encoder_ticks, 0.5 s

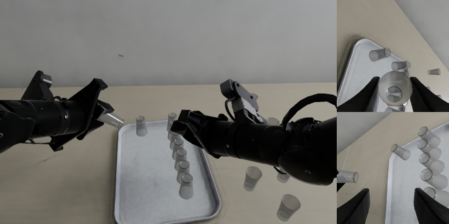R joints 28 98 -34 -28 -32 72, 337 -53 144, 63 63 -46, 14 -67 -73, 50. L joints -25 90 -40 13 -12 -74, 377 124 161, 74 -38 -56, 23 -64 74, 32. Camera 6 -21 462, 78 1 -63, 0 -100 -2
2365,3169,1656,1730,1688,2872,50,1765,3074,1588,2196,1911,1205,32

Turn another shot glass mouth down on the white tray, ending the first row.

2364,3260,1618,1736,1546,3119,51,1690,3128,1650,2168,1679,1021,28
